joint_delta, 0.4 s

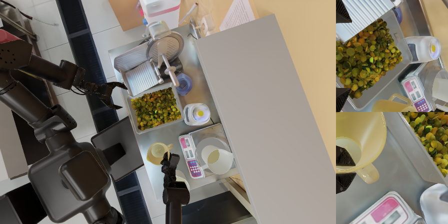R joints 91 -109 -64 -125 -89 39 -10, 324 -181 162, 16 37 -91, 70 -70 -16, 11. L joints -1 135 -53 -149 72 -20 3, 283 251 317, 48 -48 -73, -70 -71 0, 103. Camera 438 12 1362, 2 5 -100, 87 -49 0

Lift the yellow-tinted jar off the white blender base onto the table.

R502501503499503496499526 L503500500500500499501501
